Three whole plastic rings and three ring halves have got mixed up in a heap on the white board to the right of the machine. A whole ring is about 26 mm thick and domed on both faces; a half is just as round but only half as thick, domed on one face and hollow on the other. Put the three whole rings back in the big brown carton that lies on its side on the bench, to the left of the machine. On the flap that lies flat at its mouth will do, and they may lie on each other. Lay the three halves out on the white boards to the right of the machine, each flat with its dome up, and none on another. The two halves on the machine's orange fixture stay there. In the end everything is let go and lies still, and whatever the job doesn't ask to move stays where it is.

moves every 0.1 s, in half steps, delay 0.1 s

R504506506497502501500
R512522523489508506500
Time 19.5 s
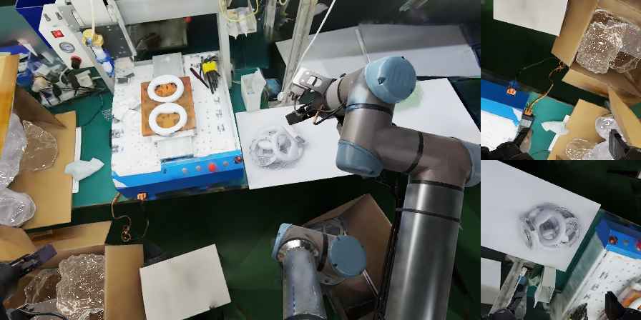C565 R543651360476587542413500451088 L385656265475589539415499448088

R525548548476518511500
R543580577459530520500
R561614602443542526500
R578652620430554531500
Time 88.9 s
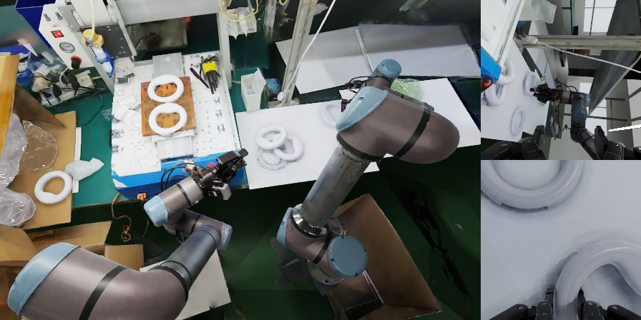C565 R622755423489599502406489533027 L506687344579512560507401510060

R502508501500500500525
R503506499500500500525
R501504498500500500525
R501502498500500500525
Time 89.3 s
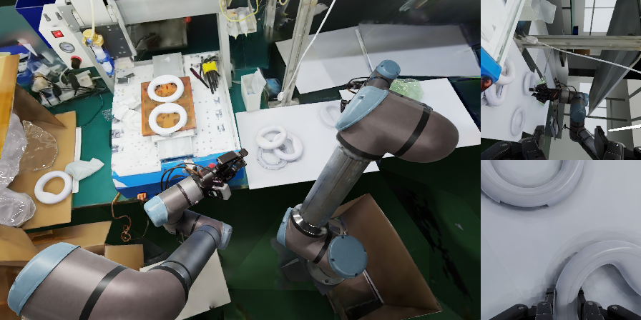C565 R622756423489599502406489533030 L506687344579512560507401510060

R501492498500500500520
R501482498500500500505
R501472498
R500462500
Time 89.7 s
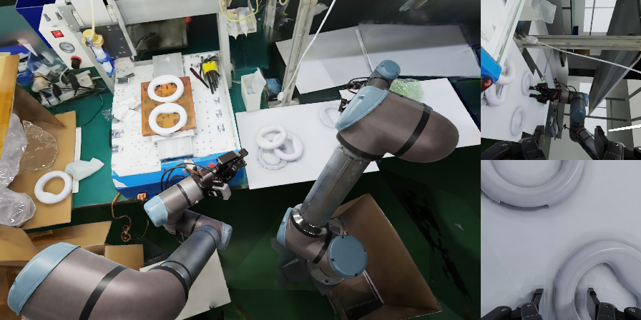C565 R622756423489599502406489533052 L506687344579512560507401510060

R502456501
R501454503
R501452503
R501452503
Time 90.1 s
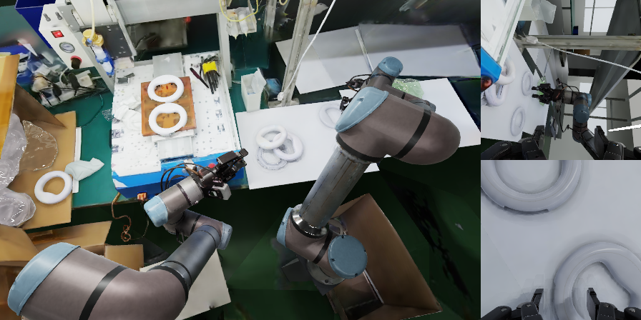C565 R622752423489599502406489533052 L506687344579512560507401510060

R502462501
R502472501
R500482500
R502488501
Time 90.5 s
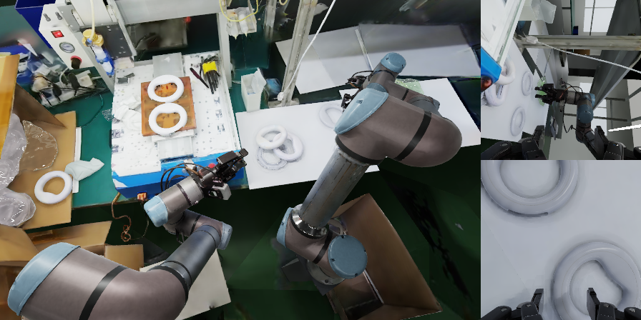C565 R622747423489599502406489533052 L506687344579512560507401510060

R499492502
R501494503
R499496502
hold
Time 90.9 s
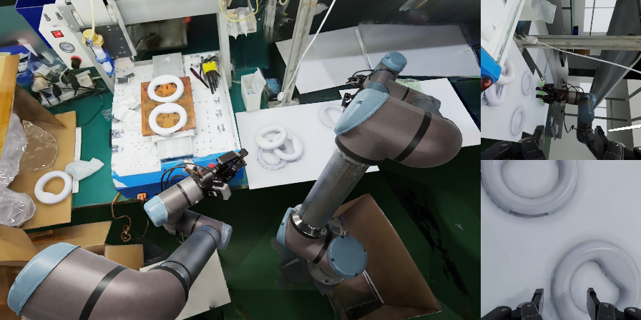C565 R622746423489599502406489533052 L506687344579512560507401510060

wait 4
R523494488498504499500
R583472453499516497500
R665442396498534495500
R746410324497554492500
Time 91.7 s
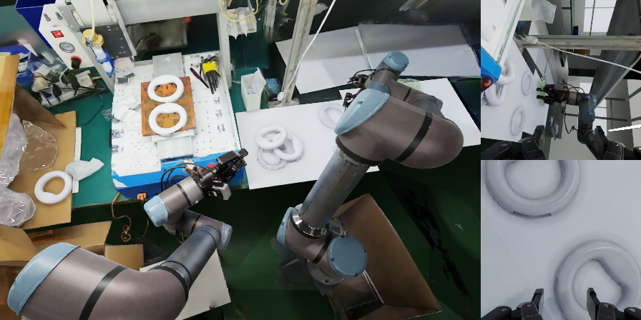C565 R626745422489599502407489535052 L506687344579512560507401510060

R714422338497548492500
R658442373498536495500
R677430327497544492500
R704414263495558491500
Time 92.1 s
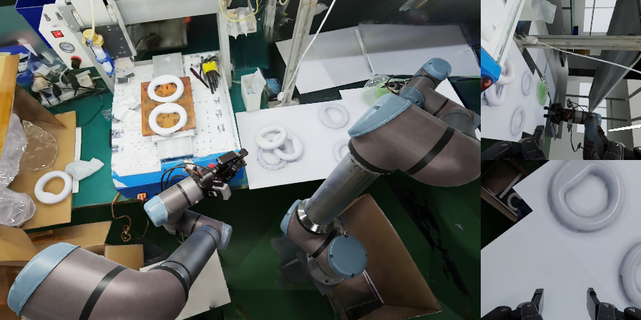C565 R651736404493600503415492552052 L506687344579512560507401510060

R676424290497550492500
R629444333498538495500
R628438300496544494500
R625432266494552493500
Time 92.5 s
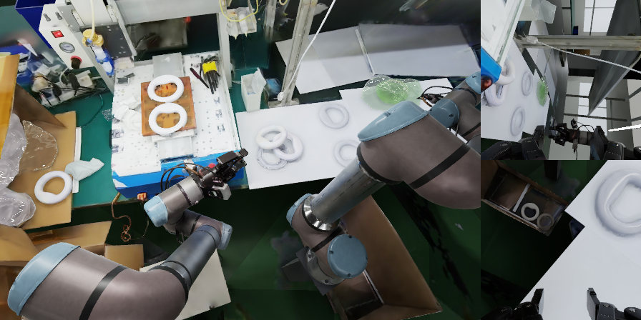C565 R671727381497600503427496568052 L506687344579512560507401510060

R602442300495544496500
R590442293495546496500
R565456332495536496500
R542470379497526497500
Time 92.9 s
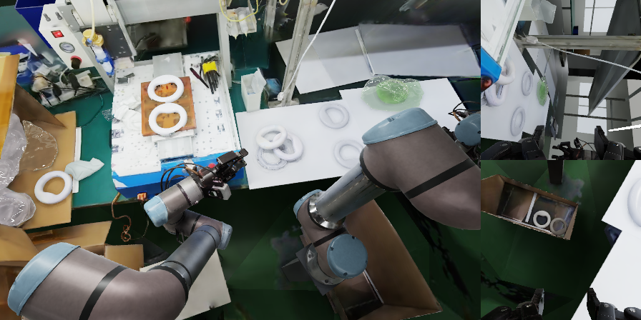C565 R685719357500600501441499581052 L506687344579512560507401510060

R525482421498516499500
R512492457498508499500
R505498478
R501500487
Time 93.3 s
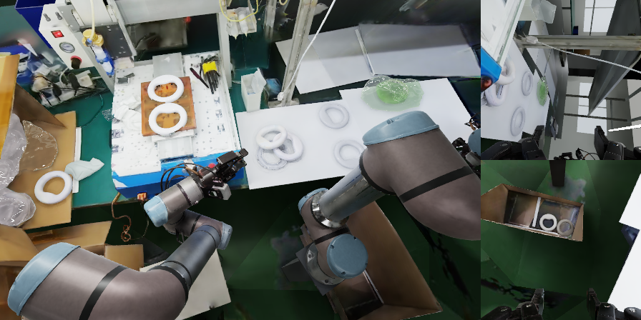C565 R689716345501600500448500585052 L506687344579512560507401510060

R500500494
R500502496
hold
hold
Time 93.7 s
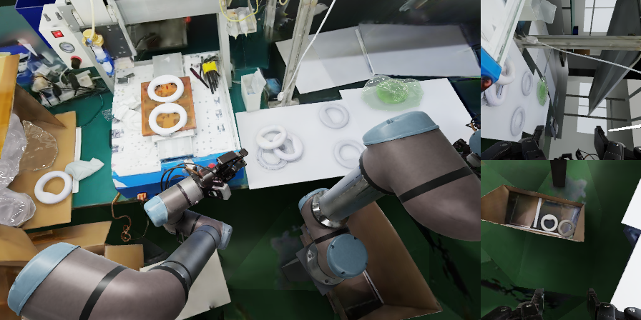C565 R689716344501600500448500586052 L506687344579512560507401510060

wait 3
L500502504
L505506513499500502500
L512512529500500506500
L521520548499500513500
L530530567500500520500
L542538585500500526500
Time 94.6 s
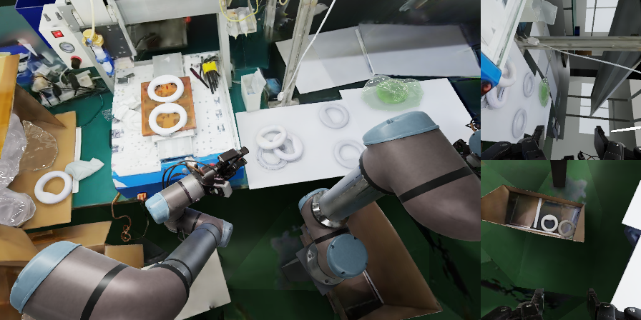C565 R689716344501600500448500585052 L507688347579514560510401510060

L551548600499500532500
L559556612499502539500
L566564621499504543500
L573570626499506549500
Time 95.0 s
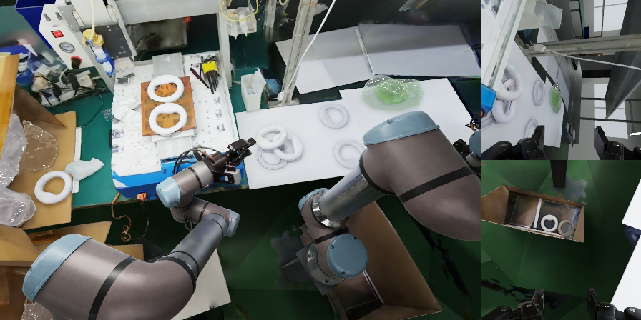C565 R689716344501600500448500585052 L512693358577524560522403510060

L579576627497510553500
L582580626497512558500
L584584620498516562500
L583584613497520564500
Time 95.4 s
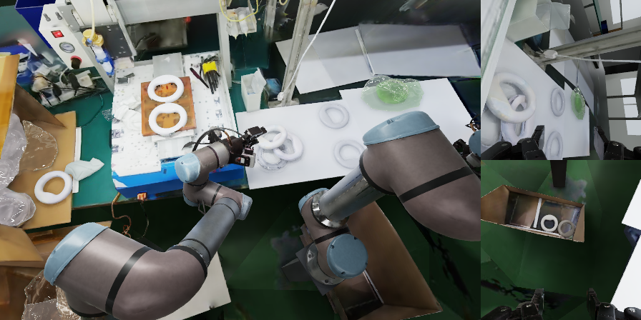C565 R689716344501600500448500585052 L521702373572540557543410510060

L583586602495524568500
L581584591495530569500
L578582578495534569500
L572578565495538569500
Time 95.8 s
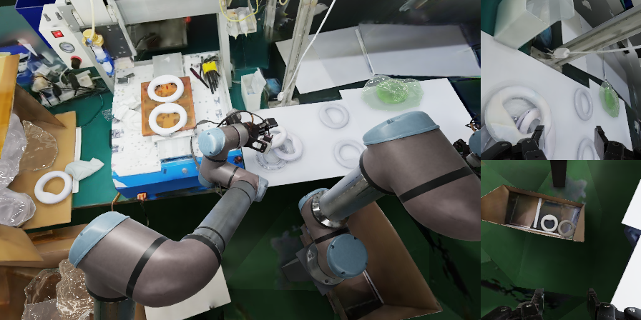C565 R689716344501600500448500585052 L531713386563560550566425507060

L566572550493540569500
L559566536494544567500
L553560524492546566500
L545552512491548561500
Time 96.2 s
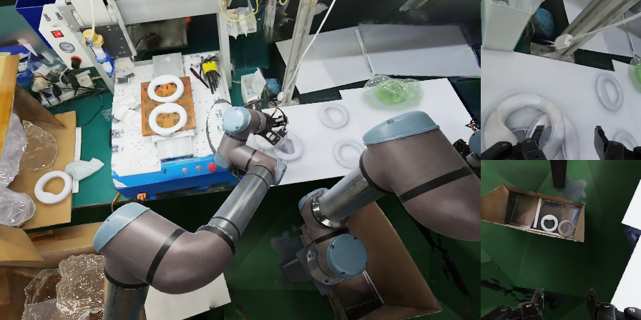C565 R689716344501600500448500585052 L539721393550577539585447496060

L538544503490548559500
L533536494488548554500
L527530488488546549500
L520524483488544545500
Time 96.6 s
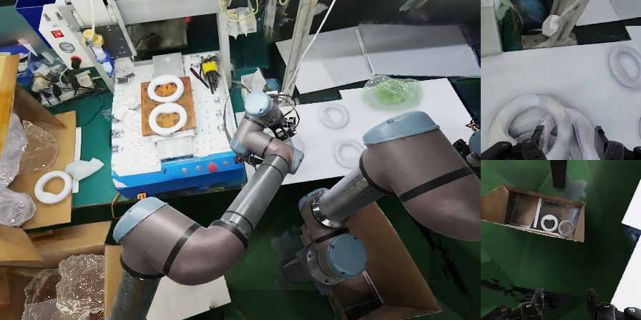C565 R689716344501600500448500585052 L544727394535590527593469480060

L515518480489540541500
L511514479490536535500
L508510482489530530500
L507508483493524523500
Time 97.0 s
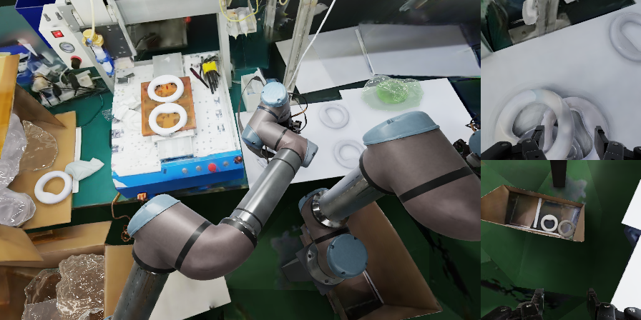C565 R689716344501600500448500585052 L545730392523596518593484466060

L505504487495518517500
L504504491495512511500
L504502495498508506500
L503502497
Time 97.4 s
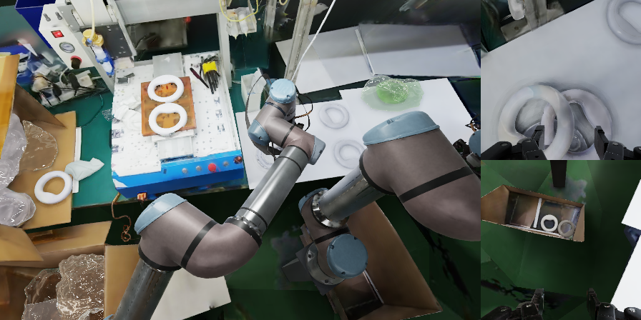C565 R689716344501600500448500585052 L546730390517598513590490458060

hold
hold
hold
hold
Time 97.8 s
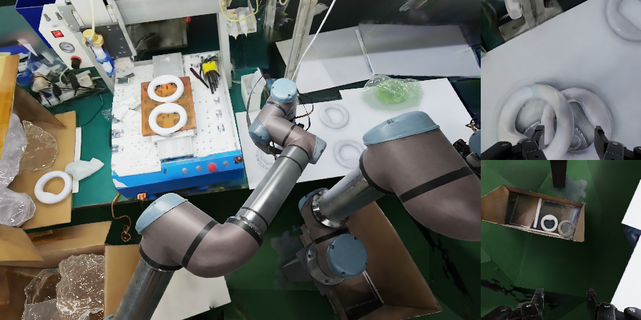C565 R689716344501600500448500585052 L546730390516598512590491457060

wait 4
L500510504499496502492
L501518507497492501492
L502528510497490503492
L501534509494488504490
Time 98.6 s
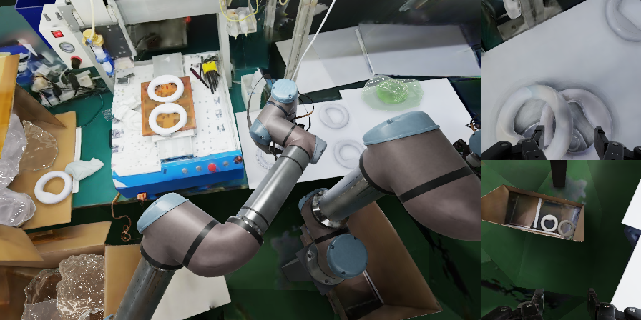C565 R689716344501600500448500585052 L546731390516598512590491458058

L502538510494486504500
L503540508494486504500
L503542508497490503500
L503542508497494501500
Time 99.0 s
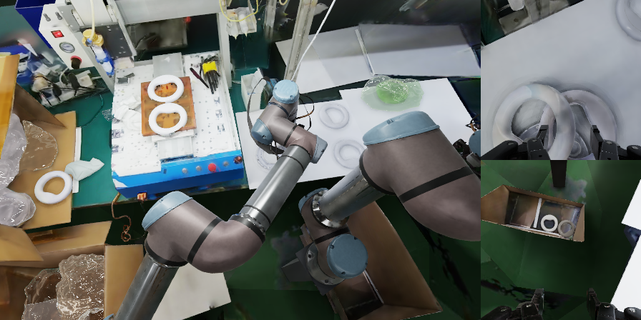C565 R689716344501600500448500585052 L547736391514598511592491463050

L504542506
L504540506
L502534505
L502530505
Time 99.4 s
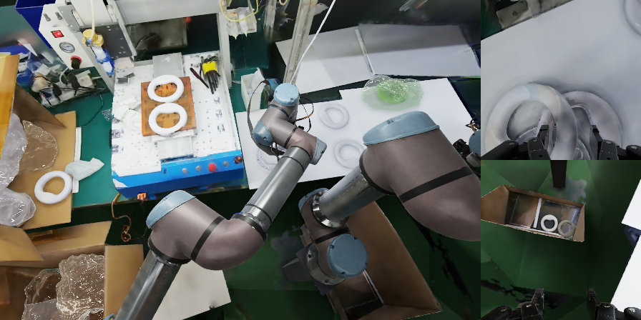C565 R689716344501600500448500585052 L547740392513599510593491465050

L501522503500498500460
L499516502499498502460
L500510500499498502460
L498506499
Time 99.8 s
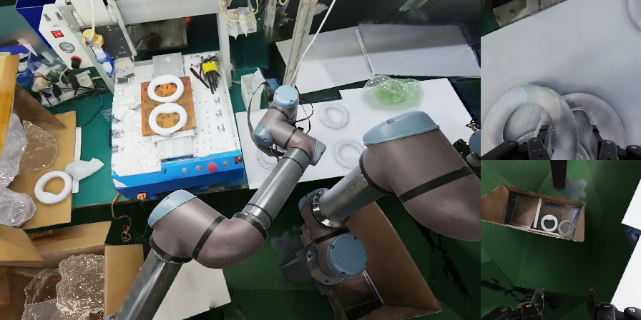C565 R689716344501600500448500585052 L548743393513599510593491465045

L498504499500500500460
L500502500500500500472
L498490499500500500472
L498478499500500500472
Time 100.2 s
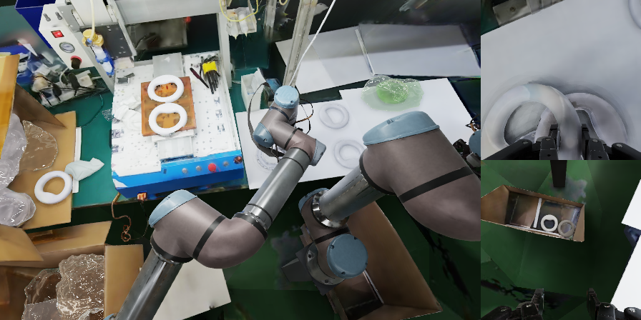C565 R689716344501600500448500585052 L548744392513599510593491465028

L498466499
L499456502
L499446502
L501442503
L499442502
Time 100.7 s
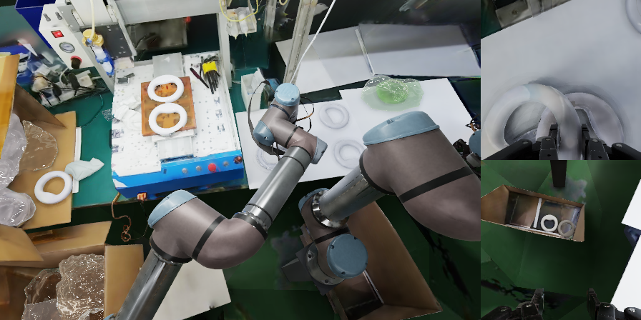C565 R689716344501600500448500585052 L548740392513599510593491465028

L499442502
L499442502
L499442502
L499454502
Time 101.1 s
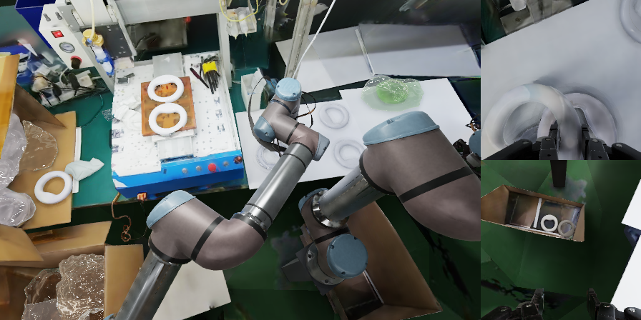C565 R689716344501600500448500585052 L548734392513599510593491465028

L499466502
L499476502
L499484502
L499488502
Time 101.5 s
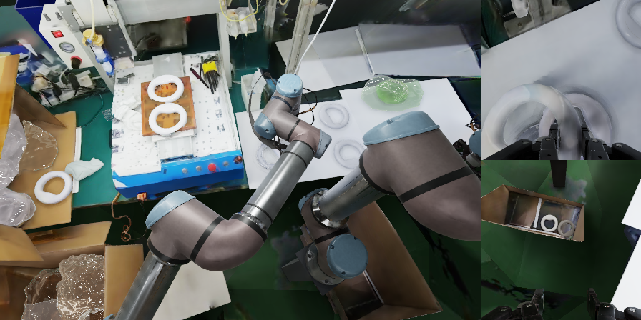C565 R689716344501600500448500585052 L548731392513599510593491465028

L500492500
hold
hold
hold
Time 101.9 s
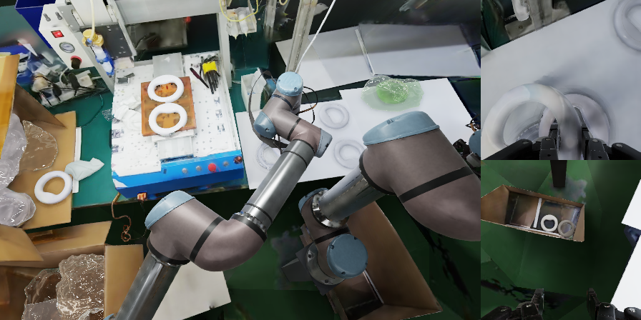C565 R689716344501600500448500585052 L548729393513599510593491465028

L498506499
L498506499
L498506499
hold
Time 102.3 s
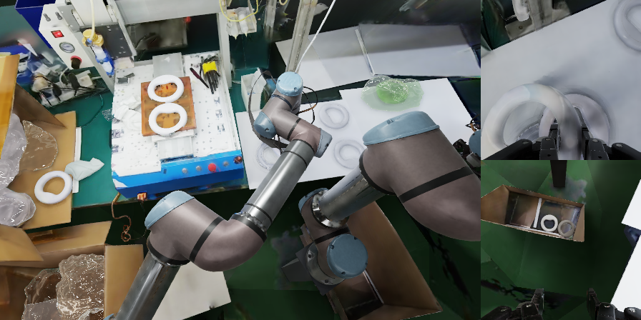C565 R689716344501600500448500585052 L548729393513599510593491465028

hold
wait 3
L498494499
L493478495504498502490
L482452486506498500490
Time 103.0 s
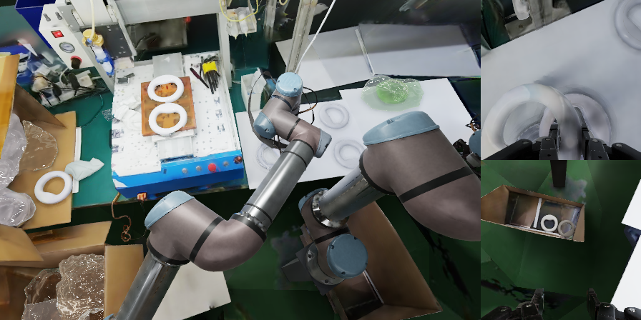C565 R689716344501600500448500585052 L547729392513599510593491465028

L469422476510494502490
L454390461514492502490
L438364446516490503490
L420342427521488502490
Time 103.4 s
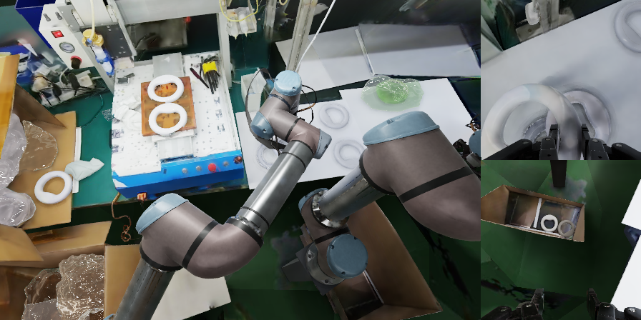C565 R689716344501600500448500585052 L544721390512598514594493467028

L400326408523486501490
L382320389527484503490
L362318368530482502490
L391364393523486501490
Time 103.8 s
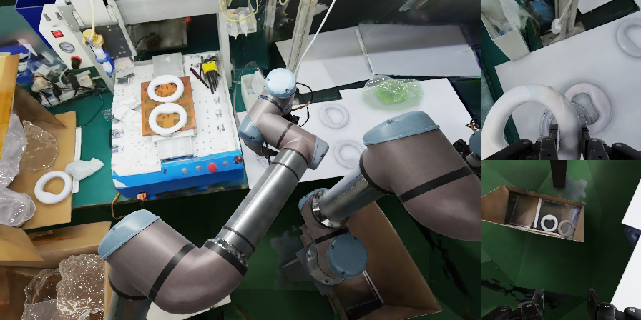C565 R689716344501600500448500585052 L533701380510597524596497472028

L378372379524484499490
L363382366526484500490
L342386344529480499490
L372412372524484499490
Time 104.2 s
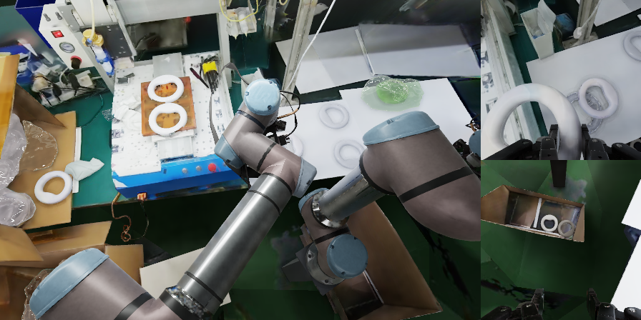C565 R689716344501600500448500585052 L517684366508593535598500478028

L359424360525484498490
L350440352525482498490
L334452337528480496490
L323468328529480497490
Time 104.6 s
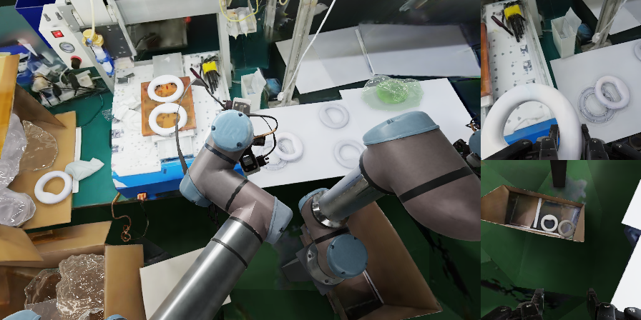C565 R689716344501600500448500585052 L500673349506589545599501485028

L323488328528480495490
L333506336528480495490
L346520350526482496490
L364530369524482495490
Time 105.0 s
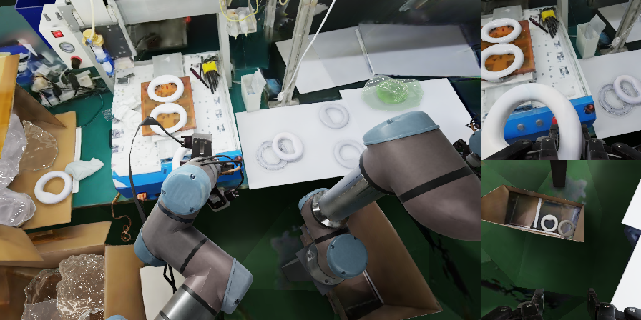C565 R689716344501600500448500585052 L479670328503583556600501494028

L384536390519486495490
L408534414515488495490
L434528440510492498490
L459520463507494499490
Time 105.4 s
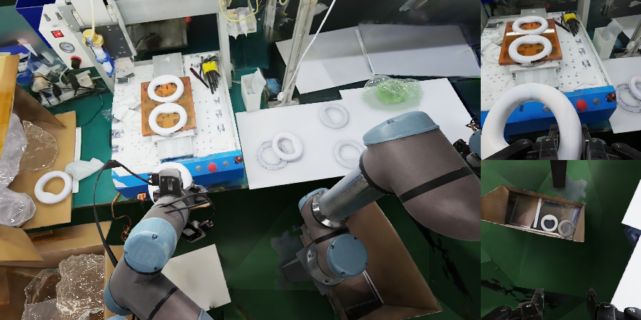C565 R689716344501600500448500585052 L464674314501578563600499500028

L476512479
L489506489
L496504494
hold
